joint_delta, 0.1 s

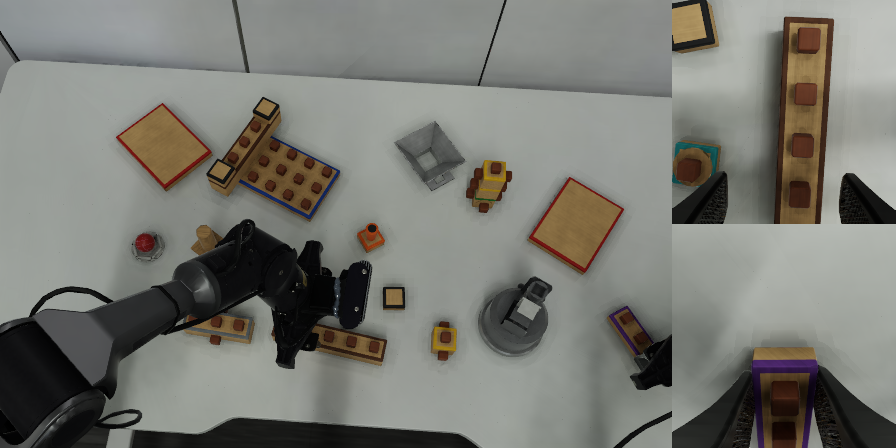R joints -34 106 -48 19 35 97, 269 -437 21, 16 12 -98, -55 83 1, 31. L joints -39 108 -68 -15 46 69, 266 33 75, -1 -25 -97, -99 13 -3, 58. Camera 28 -14 943, 40 4 -92, 9 -100 0

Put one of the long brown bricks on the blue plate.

R500505502504495497469 L496502510493494508499
